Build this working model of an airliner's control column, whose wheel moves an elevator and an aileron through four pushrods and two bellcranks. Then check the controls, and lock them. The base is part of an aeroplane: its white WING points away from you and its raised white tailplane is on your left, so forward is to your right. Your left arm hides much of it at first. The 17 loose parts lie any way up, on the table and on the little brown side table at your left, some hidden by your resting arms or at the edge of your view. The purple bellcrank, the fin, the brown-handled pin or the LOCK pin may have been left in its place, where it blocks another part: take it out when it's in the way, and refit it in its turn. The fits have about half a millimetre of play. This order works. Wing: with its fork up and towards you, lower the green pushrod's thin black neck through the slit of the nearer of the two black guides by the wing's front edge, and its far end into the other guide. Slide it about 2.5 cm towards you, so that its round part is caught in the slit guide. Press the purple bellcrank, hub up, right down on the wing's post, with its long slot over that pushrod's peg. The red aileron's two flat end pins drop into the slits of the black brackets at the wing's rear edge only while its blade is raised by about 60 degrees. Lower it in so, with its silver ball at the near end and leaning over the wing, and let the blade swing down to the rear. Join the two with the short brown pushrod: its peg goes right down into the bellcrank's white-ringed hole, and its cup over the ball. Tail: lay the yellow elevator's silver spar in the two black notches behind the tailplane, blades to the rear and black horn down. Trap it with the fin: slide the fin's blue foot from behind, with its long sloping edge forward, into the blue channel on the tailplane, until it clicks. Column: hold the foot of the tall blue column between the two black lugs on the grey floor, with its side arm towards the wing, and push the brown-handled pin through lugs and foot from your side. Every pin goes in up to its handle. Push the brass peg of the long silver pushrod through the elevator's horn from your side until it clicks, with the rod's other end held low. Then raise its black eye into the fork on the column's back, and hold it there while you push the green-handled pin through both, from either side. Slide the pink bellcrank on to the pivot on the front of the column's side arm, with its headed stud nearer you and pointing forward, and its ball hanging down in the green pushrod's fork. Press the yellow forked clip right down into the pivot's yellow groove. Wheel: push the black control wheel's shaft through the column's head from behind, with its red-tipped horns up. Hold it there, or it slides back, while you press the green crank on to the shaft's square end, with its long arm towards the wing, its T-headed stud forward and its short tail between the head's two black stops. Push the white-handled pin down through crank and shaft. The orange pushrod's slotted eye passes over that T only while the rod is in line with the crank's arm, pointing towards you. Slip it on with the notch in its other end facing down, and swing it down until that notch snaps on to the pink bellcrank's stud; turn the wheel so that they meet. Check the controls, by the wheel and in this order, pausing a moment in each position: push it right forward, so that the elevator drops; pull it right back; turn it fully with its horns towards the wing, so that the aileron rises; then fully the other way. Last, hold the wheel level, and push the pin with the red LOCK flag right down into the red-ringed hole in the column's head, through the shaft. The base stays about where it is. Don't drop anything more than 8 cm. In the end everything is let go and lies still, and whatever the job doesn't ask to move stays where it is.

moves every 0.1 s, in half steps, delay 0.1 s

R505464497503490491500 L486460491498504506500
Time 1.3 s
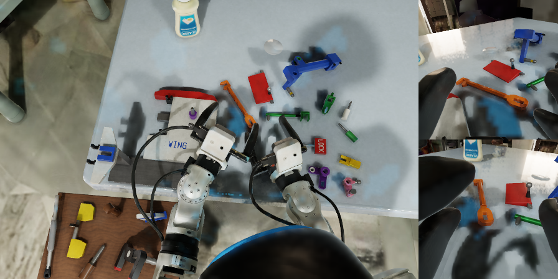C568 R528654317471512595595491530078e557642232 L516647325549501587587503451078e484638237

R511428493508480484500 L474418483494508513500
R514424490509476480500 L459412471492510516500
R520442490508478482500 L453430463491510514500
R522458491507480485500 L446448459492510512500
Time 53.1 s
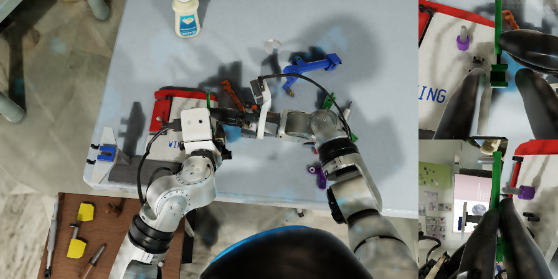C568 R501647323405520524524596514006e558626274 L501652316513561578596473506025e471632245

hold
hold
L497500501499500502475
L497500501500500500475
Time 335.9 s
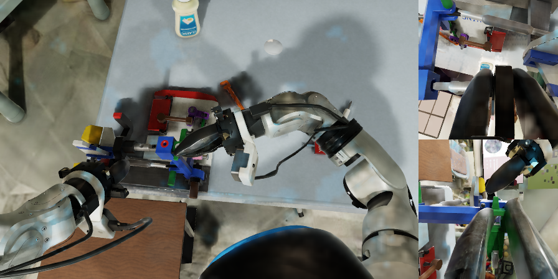C568 R489622291405516473482402504017e562617280 L465634295525574562404527506012e439581224

L513498498
L518498498
L520498498
L522498499
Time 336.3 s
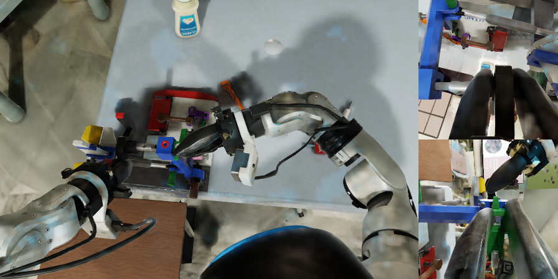C568 R489622291405516473482402504017e562617280 L466633295525574562404527506012e439581224

L522496499
L520496498
L522496497
L522496499
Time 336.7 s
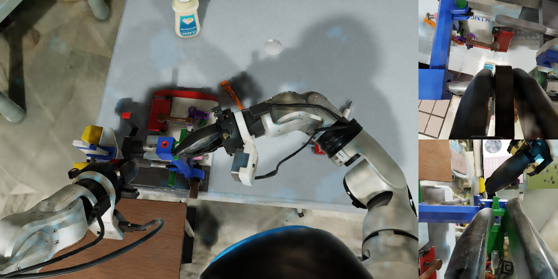C568 R489622291405516473482402504017e562617280 L469633295524574562404527506012e439581225

L522496499
L523496499
L522496499
L522496499
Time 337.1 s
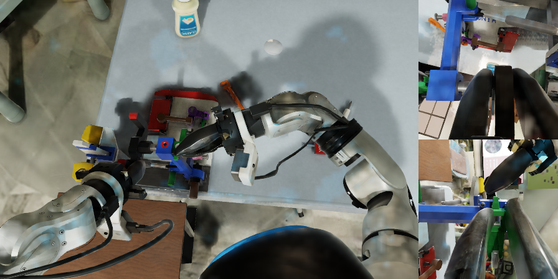C568 R489622291405516474482402505017e562617280 L472632294524574562404527506012e439581226

L522494497
L524494498
L523494499
L515496501
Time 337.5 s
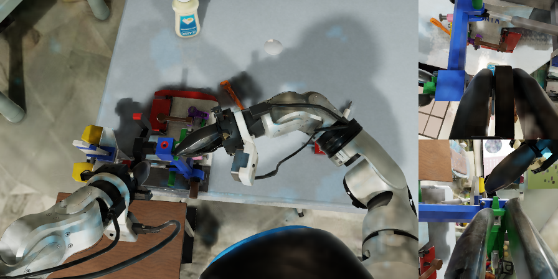C568 R489622291405516473482402504017e562617280 L474632294524575562404527505012e439580226

L506498502
L504498501
L504498501
L504498501
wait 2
R500500500502500501514
R500500500502500501508
